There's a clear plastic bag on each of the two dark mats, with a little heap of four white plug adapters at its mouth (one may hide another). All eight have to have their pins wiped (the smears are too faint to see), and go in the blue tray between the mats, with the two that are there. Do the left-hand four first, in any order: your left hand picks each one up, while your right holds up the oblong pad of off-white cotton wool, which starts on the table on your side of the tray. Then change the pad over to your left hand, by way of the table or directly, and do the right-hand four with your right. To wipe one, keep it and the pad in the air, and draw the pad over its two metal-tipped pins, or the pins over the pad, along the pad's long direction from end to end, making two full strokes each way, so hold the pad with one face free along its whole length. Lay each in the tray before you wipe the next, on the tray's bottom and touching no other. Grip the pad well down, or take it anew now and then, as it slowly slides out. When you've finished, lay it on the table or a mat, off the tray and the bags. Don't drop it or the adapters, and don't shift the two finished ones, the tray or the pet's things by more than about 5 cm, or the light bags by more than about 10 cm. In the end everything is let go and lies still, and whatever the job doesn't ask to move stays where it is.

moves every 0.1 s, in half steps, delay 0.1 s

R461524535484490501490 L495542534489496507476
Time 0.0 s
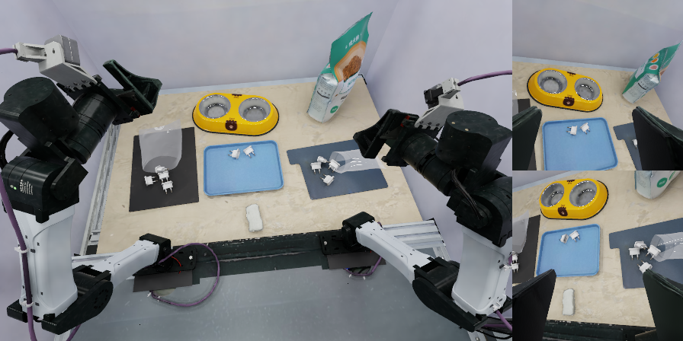C561 R560620335475535590593535513086 L439595351518507598591462486086

R422546567470482501490 L492586568477492512476
R381574590456476500493 L484626593468488517482
R357586598450474501500 L481638603466488519500
R354590579453478504500 L475636596468490519500
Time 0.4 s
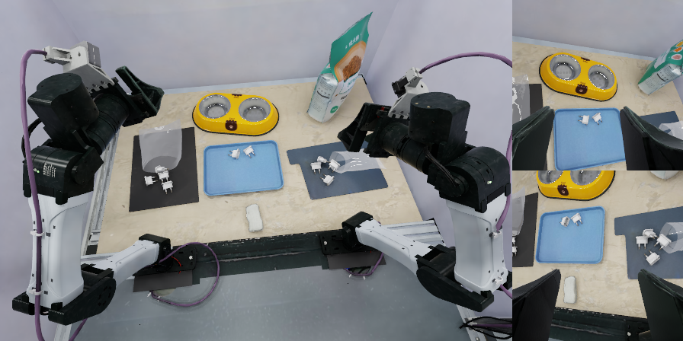C561 R550629343468551580593533516076 L437610359512522597594465497062

R362586560459484506500 L469628582474492518500
R364588534463484507500 L464626569476492516500
R362590518465484505500 L461624557478494516500
R365600504466486503500 L458624546477494514500
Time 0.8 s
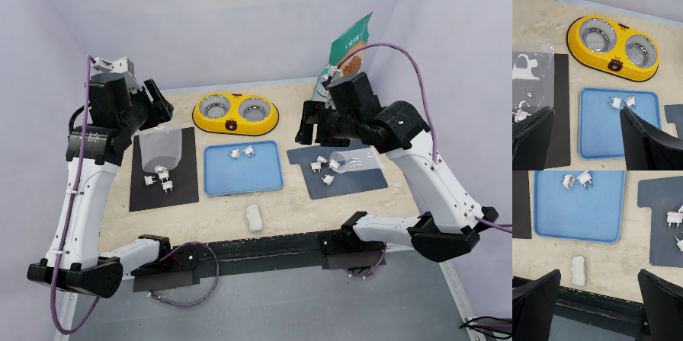C561 R529647352463573558593533518076 L431637371502546589596475511062

R370608494464490499500 L454632542475494514500
R380616477464492495500 L451638528473496512500
R385620466466492493500 L452640518473496512500
R398624449467492489500 L451640504473496510500
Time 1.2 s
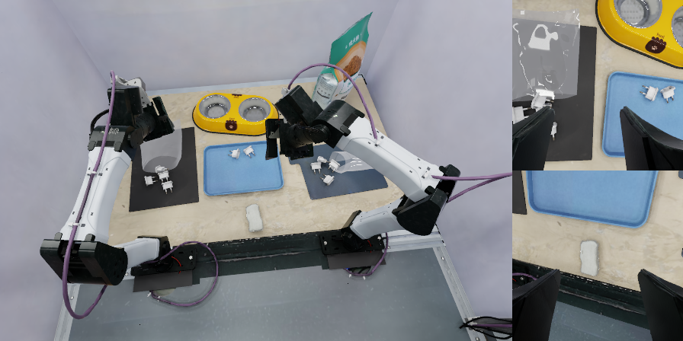C561 R512664350464584540593530520076 L425658375495560580597483519062

R407628439467494487500 L452640496473496508500
R422630429469496483500 L451638484471498505500
R431634421472496481500 L452638474471498505500
R448634411474496480500 L457636460472498503500
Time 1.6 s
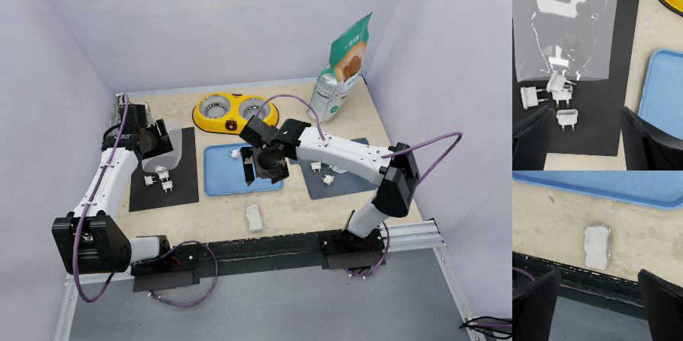C561 R497689339474595519595522522076 L416686371488577563596492528062

R460636406474498478500 L460636448470498503500
R476590436483502484500 L475588468482500502500
R485544467490506495500 L485540491494504501500
R489504493498508502500 L495500514506506501500
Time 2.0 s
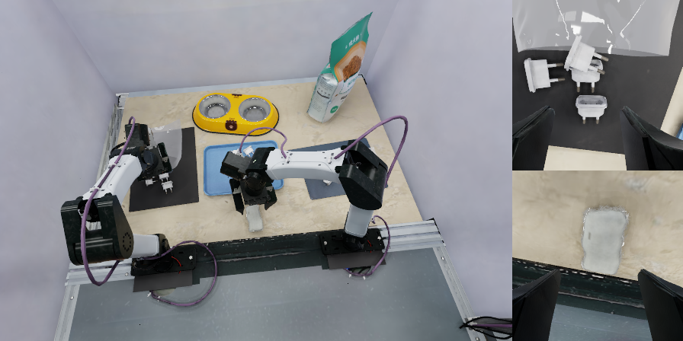C561 R493709325487599506596511526076 L410707361486587547595498532062

R494492503500508504500 L496490518508504501500
R498492502500506502500 L499492512506504501500
R500492502 L499494510506504501500
R500492502 L499494510
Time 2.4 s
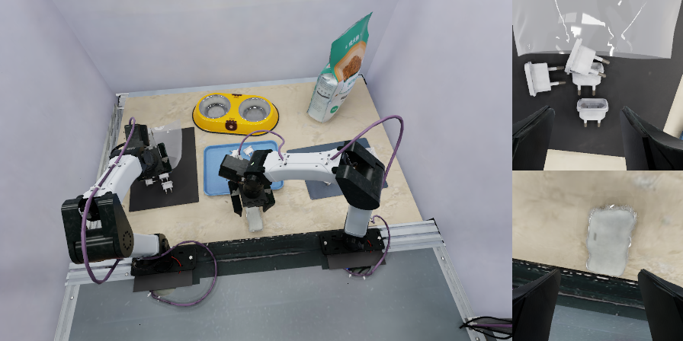C561 R491710325486599506596512524076 L410707362486587548595498531062

R500494502 L499496506
R500494502
R500494502
R502494502
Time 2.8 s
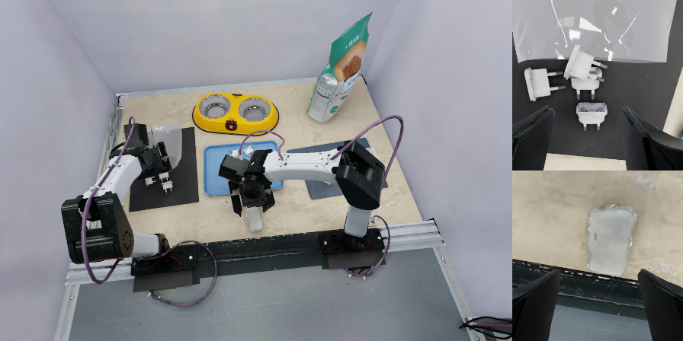C561 R491710325486599506597512523076 L410706363487586550596497529062

R502494500
R502494500
hold
hold
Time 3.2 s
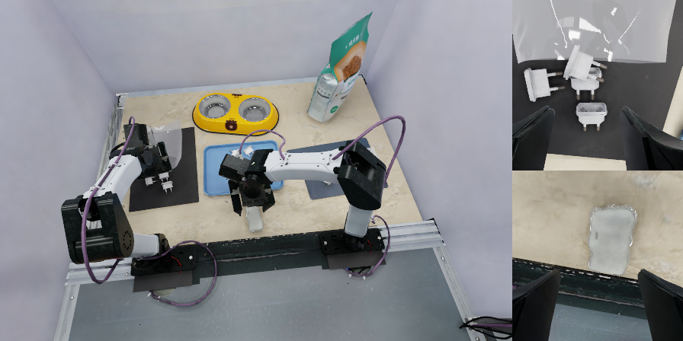C561 R491709325485599506597513523076 L410706364487585550596497529062

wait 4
R502508498498500498500
R504514498496500496500
R504518496497502494500
R505524494497502492500
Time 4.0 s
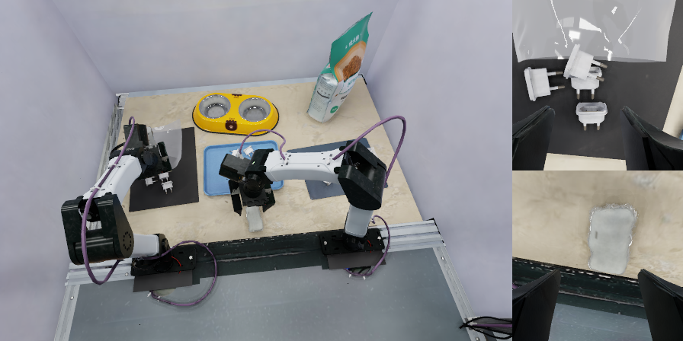C561 R491709325485599506597513522076 L410706363487585550596497529062

R507530495495502490500
R507536493495500488500
R507538491495500486500
R507538491495500488500
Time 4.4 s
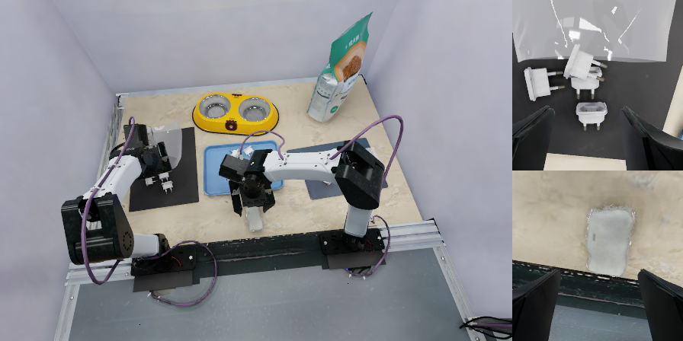C561 R491710325487599505597512522076 L410706363487585550596497529062

R507536491495502488500
R505534490495500488500
R505536490495500488500
R505536488495500488500
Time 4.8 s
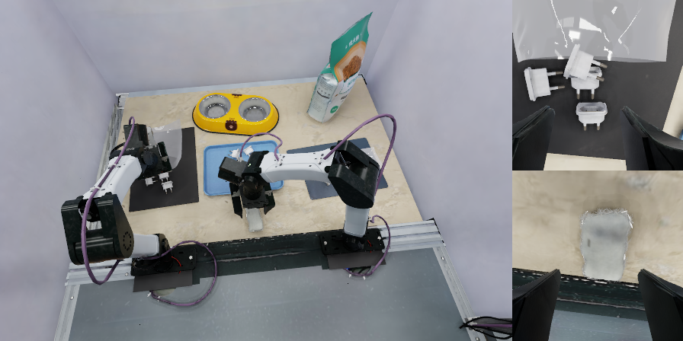C561 R492713325491599504597509521076 L410706363487585550596497529062

R503534490495500490500
R501532490495500490500
R501532490495500490500
R501532490495500490500
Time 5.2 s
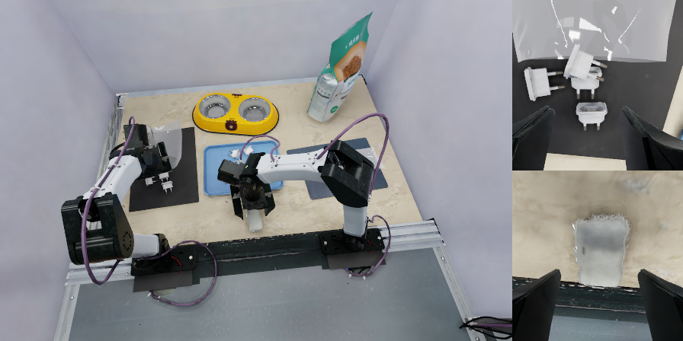C561 R493717324495600502598505520076 L410706363487585550596497529062

R497530492497500492500
R497530492497500492500
R495530493497500492500
R494532495497498492500
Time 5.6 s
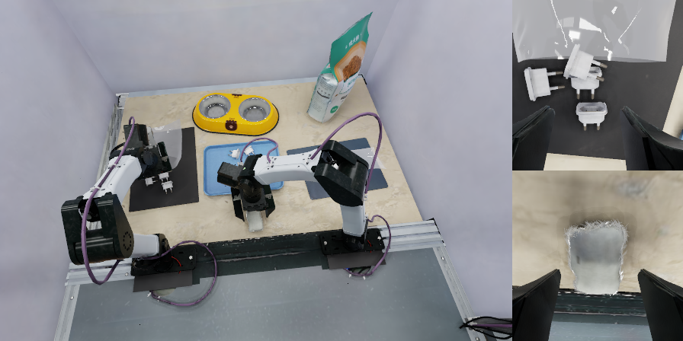C561 R494720324499600500598501519076 L410706363487585550596497529062

R492530495497498492500
R488528495497498494500
R486522497
R488522497498498496500
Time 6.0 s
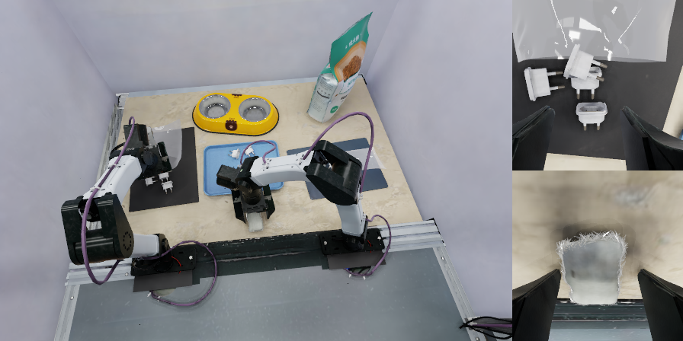C561 R495723323502600499598498519076 L410706363487585550596497529062

R490526497499498494500
R490532495497498492500
R500500500500500500500
R500500500
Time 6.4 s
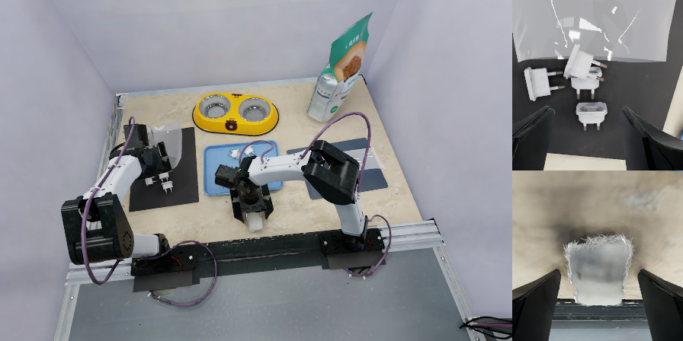C561 R493723323503600498598498519076 L410706363487585550596497529062

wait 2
R500496498
R500488498502500504500
R500488500
R500490498
R502496498
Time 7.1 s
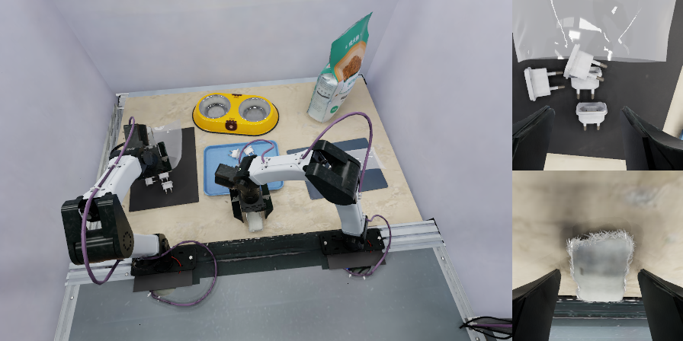C561 R493722324501600498598499519076 L410706363487585550596497529062

R504504496
R504504496
R504504496
R504504498
hold
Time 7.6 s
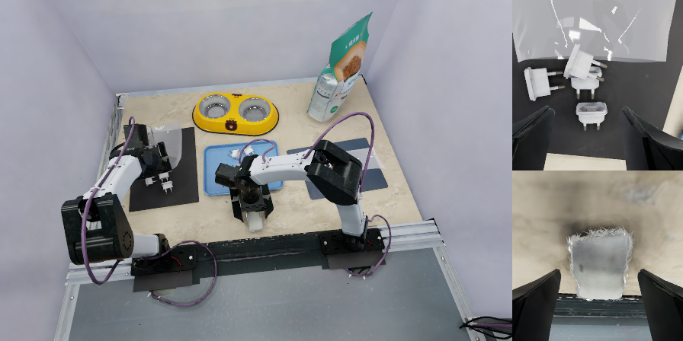C561 R493721323501600498598500519076 L410706363487585550596497529062

hold
hold
hold
hold
R500500500500500500460 L511508491498500498500
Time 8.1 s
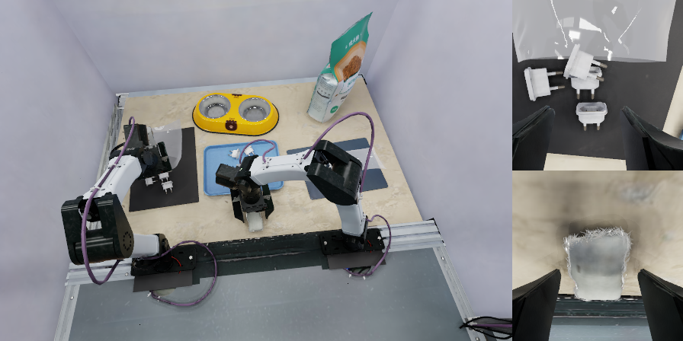C561 R494722323501600498598499519076 L410706363487585550596497529062

R500500500500500500460 L522514482496502496500
R500500500500500500460 L520534478488502495500
R500500500500500500462 L516546481482500496500
R500500498500500500466 L513552485478500496500
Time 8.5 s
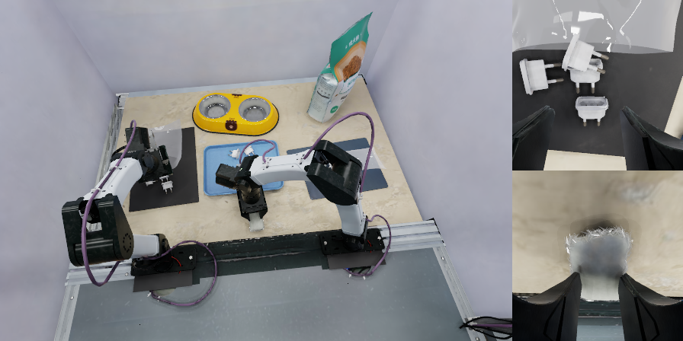C561 R494722323501600498598499519034 L410709361488587548595497530061

R500500500500500500467 L512562483474500496500
R500500498500500500467 L510556483476500496500
L509548485478500496500
R498472500503500508490 L509536489484500497500
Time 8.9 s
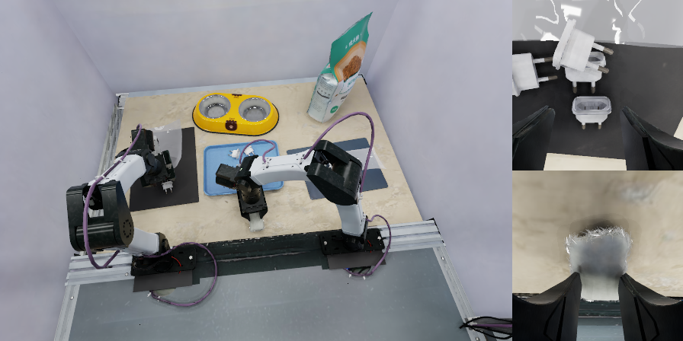C561 R494722323501600498598499519034 L411716358489592538595499530061

R498444500507500517490 L509528493488502497500
R496422502510500525490 L508516497492502497500
R492416501512498527490 L508512499494502499500
R495430512523480530490 L506508499
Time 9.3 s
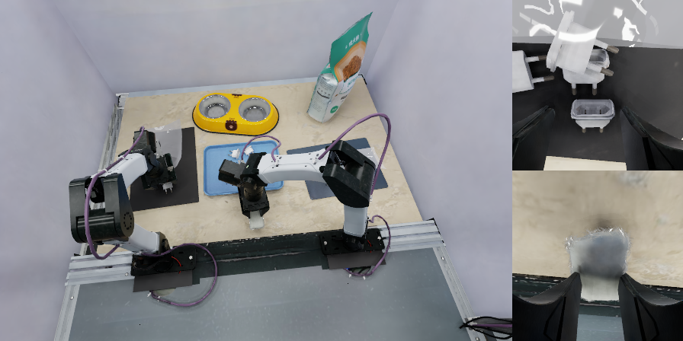C561 R493713323492600502598507519034 L411720357490594533595500530061

R500448522535462531490 L506508499
R499464536554452543490 L506506501
R490468547569448556490 L508506501
R477466556580448565490 L506506501
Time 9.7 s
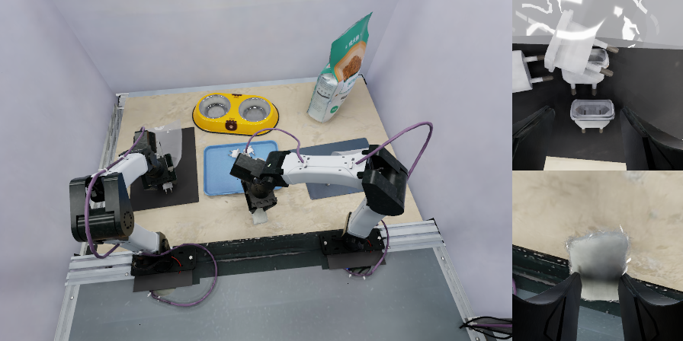C561 R497705325474596513592521533034 L412720357490594533595500530061

R460458567588450570490 L504502500
R447446576598454573490
R443436581602458573490 L500496502
R446420590608466572490 L500496502
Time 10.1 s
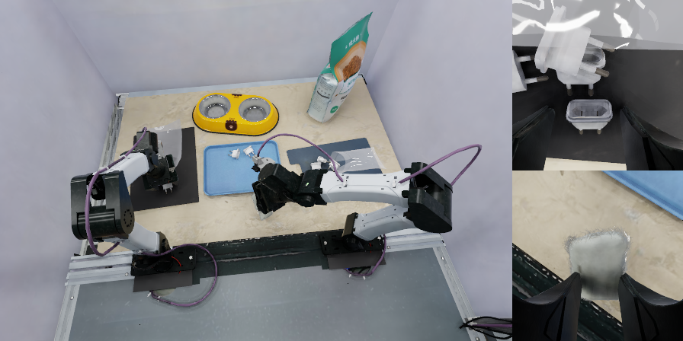C561 R499705329443575533574529561034 L412721357490594532596500529061

R445402595612472574490 L500496502
R450380610616482577490 L500496502
R457362619619486579490 L500496504
R462370593597490565490 L500496504
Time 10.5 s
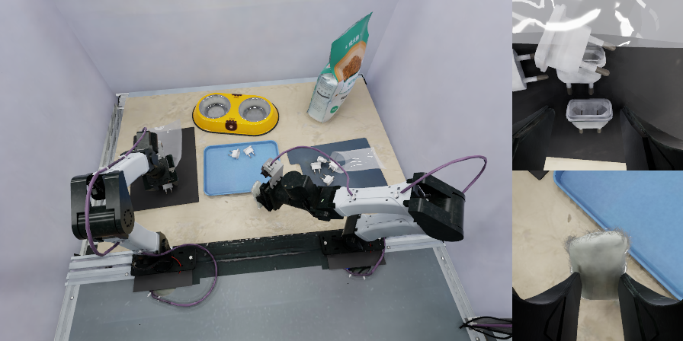C561 R497704337424546546558519579034 L412721357490595531596500529061

R468384567578490551490 L499498506
R474394540559490541490 L500498504
R476406520543492532490
R481426508530494523490
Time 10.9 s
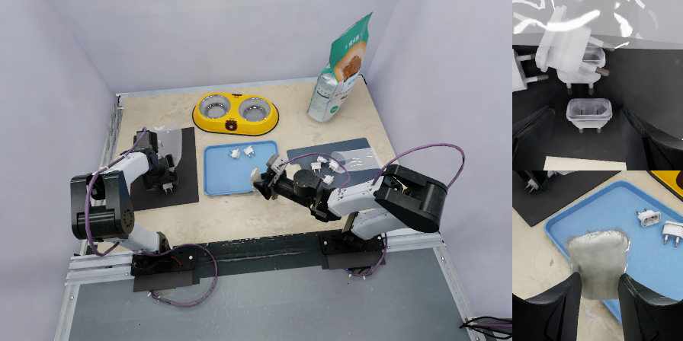C561 R494695348416514553554504584034 L412721357490595531596500529061

R487454507519496514490
R490470505513496509490
R492476503511496507490
R494480503509498507490
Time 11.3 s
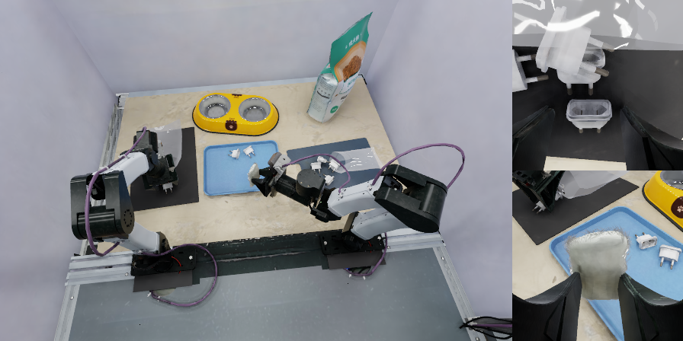C561 R493690349415505552552501585034 L412721357490595531596500529061

R495486506508500505490
R498490504
R498494504
R500496502
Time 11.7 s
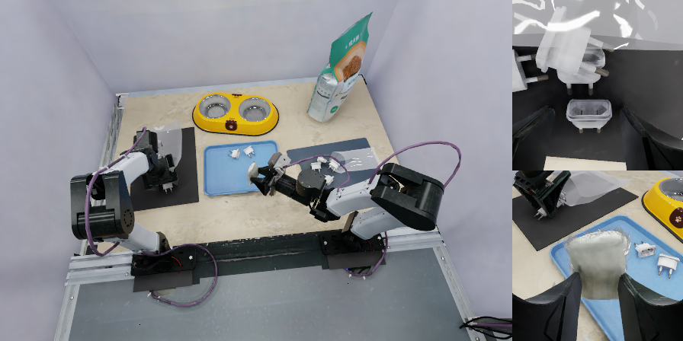C561 R492688349414502552552499586034 L412721357490595531596500529061

hold
hold
hold
L500500502500500500460
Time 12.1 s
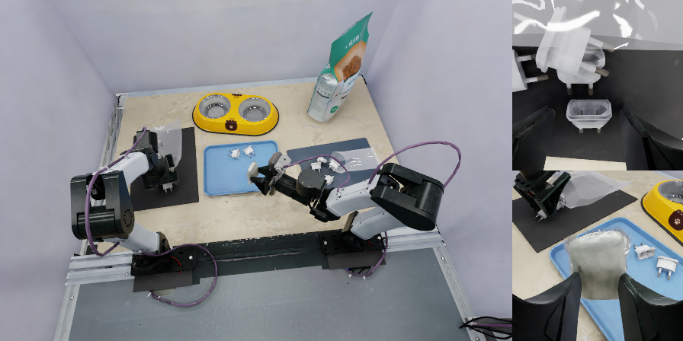C561 R492688349414501552552499586034 L412721357490595531596500529061

L500500502500500500460
L500500502500500500460
L500502500500500500463
L500502500500500500463
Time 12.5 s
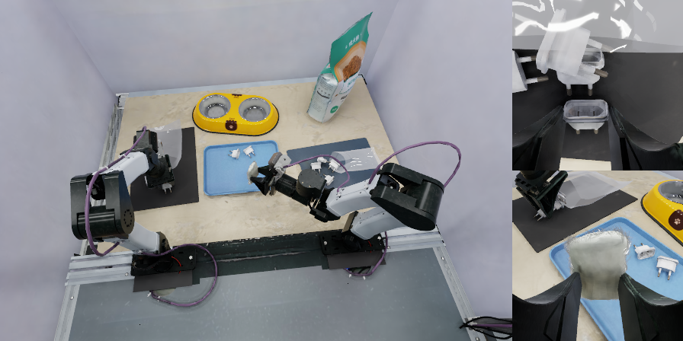C561 R492688349414501552552499586034 L412720357490594532596500529038

L500502500500500500463
L500474504512500501490
L499446508524500502490
L499424512534500503490
L499416510538500503490
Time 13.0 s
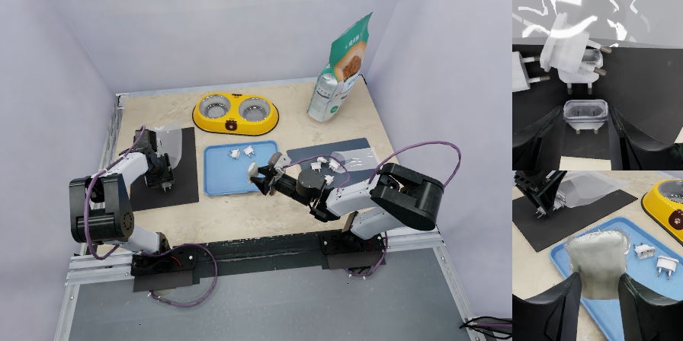C561 R492688349414501552552499586034 L412717359490592537596499529038

L528430499497484492490
L557446489456470476490
L604450483445454465490
L631450470449442463490
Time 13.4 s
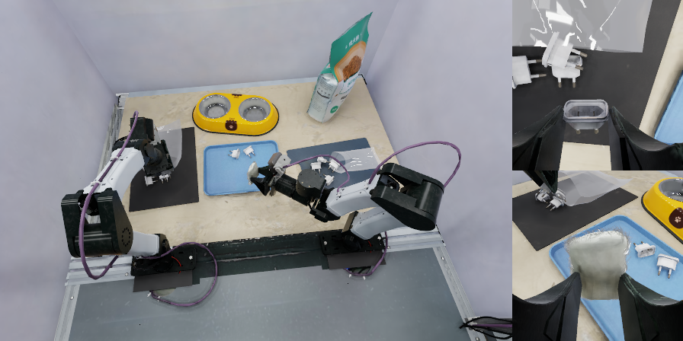C561 R492688349414502552552499586034 L417703365492591541594493534038

L650450439455432464490
L652446441457424466490
L647448453459418468490
L646448459457414470490
